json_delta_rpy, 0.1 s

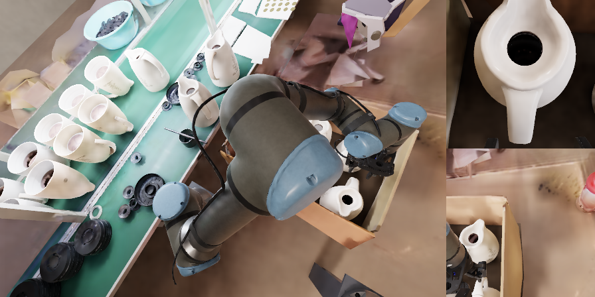R 377 -363 434, 49 2 -87, -2 -100 -3, 88. L 430 -172 -70, -28 -2 -96, -7 100 0, 56. Camera 79 -7 764, 22 41 -89, 50 -83 -25

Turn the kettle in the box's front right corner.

{"left": {"position": {"x": 0.2, "y": -2.5, "z": -2.4}, "rotation": {"roll": 0.0, "pitch": -0.1, "yaw": -0.7}}}
